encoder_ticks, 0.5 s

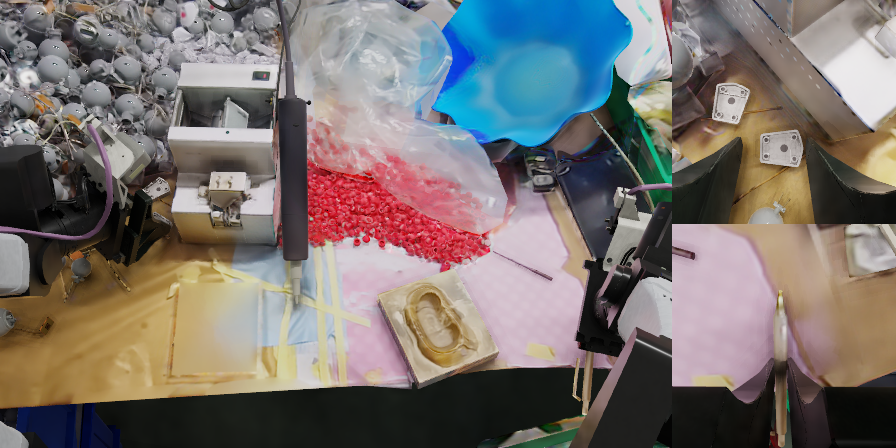R joints -20 92 47 -21 -5 -14, 297 -329 17, 42 -5 -91, -9 -100 1, 9. L joints 15 97 31 28 40 27, 369 226 25, 75 -47 -48, -54 -84 -1, 47. Camera -64 -85 813, 50 8 -86, 16 -99 0
1822,3091,2580,1813,1986,1891,9,2213,3156,2401,2368,2500,2359,47

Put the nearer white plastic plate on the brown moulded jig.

1824,3093,2574,1812,1980,1896,4,2206,3184,2402,2372,2487,2350,46
